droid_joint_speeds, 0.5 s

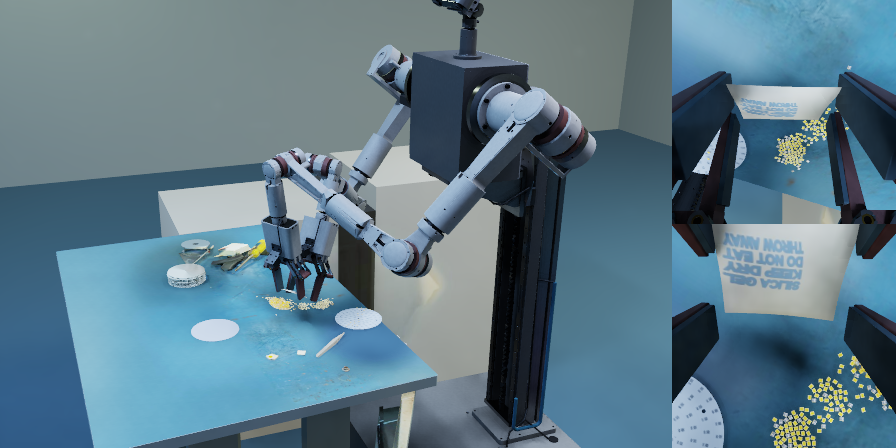R joints 129 -97 -129 -93 16 101 15, 430 23 67, 36 22 -91, 53 -85 0, 69. L joints -129 -98 145 -84 -40 110 -98, 464 42 92, -14 -10 -98, 53 -85 1, 59. Camera 945 1676 883, -32 -88 -34, -94 34 0

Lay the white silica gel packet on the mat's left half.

[0.02, 0.00, 0.04, -0.11, 0.01, 0.13, 0.00, 0.13, 0.00, 0.00, 0.00, 0.00, 0.00, 0.00, 0.00, 0.38]
